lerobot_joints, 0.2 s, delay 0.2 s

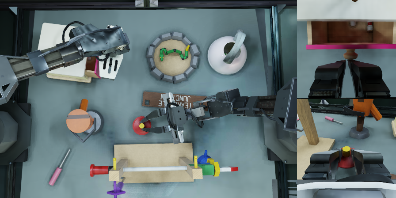R joints -14 25 46 150 58 -171, 18 7 52, -21 94 -27, 98 22 0, 15. L joints 29 27 -2 8 76 -148, 216 114 56, 2 25 -97, 99 -13 -1, 2. Camera 2 -8 858, 12 0 -99, -1 -100 0
{"right_j1.pos": -14.5, "right_j2.pos": 25.3, "right_j3.pos": 45.8, "right_j4.pos": 150.0, "right_j5.pos": 58.1, "right_j6.pos": -171.0, "right_grip.pos": 25, "left_j1.pos": 28.5, "left_j2.pos": 27.2, "left_j3.pos": -1.6, "left_j4.pos": 7.8, "left_j5.pos": 76.5, "left_j6.pos": -147.5, "left_grip.pos": 3}

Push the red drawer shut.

{"right_j1.pos": -20.9, "right_j2.pos": 16.8, "right_j3.pos": 55.8, "right_j4.pos": 146.4, "right_j5.pos": 58.8, "right_j6.pos": -169.0, "right_grip.pos": 0, "left_j1.pos": 29.3, "left_j2.pos": 25.2, "left_j3.pos": 0.9, "left_j4.pos": 9.5, "left_j5.pos": 77.6, "left_j6.pos": -147.2, "left_grip.pos": 2}
